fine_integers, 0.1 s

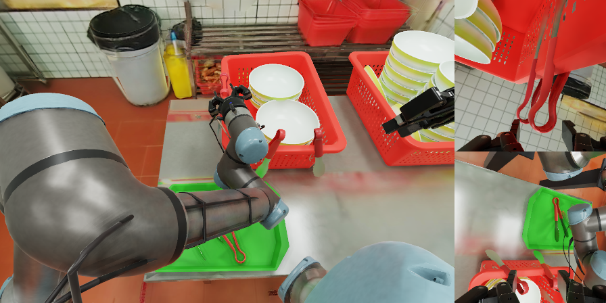R 370 -367 411, 12 47 -87, -20 87 44, 54. L 685 -26 266, 96 20 -21, -26 91 -33, 54. Camera 77 -17 745, 60 -2 -80, -3 -100 0
37033,-36728,41130,-2454,28811,7071,5374,68513,-2575,26622,-4829,17191,-958,5384

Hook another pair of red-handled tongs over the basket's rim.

37039,-36725,41140,-2455,28809,7057,5433,62104,158,25788,-5151,18251,-1237,5377
